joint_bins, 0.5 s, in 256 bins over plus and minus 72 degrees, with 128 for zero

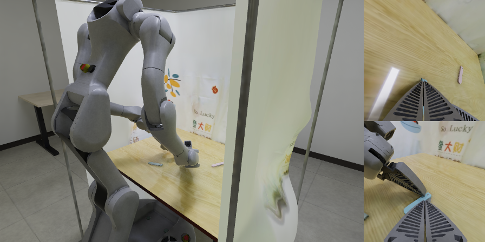R joints -81 -19 -8 -72 -4 25 28, 297 -105 28, 61 60 -52, 70 -71 0, 0. L joints 79 -5 14 -94 -33 33 5, 329 -62 23, 50 -45 -74, 12 -81 58, 0. Camera -609 -835 702, 72 60 -34, 64 -77 0

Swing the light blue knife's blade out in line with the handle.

127 129 128 128 127 128 127 0 128 128 128 128 128 128 128 0
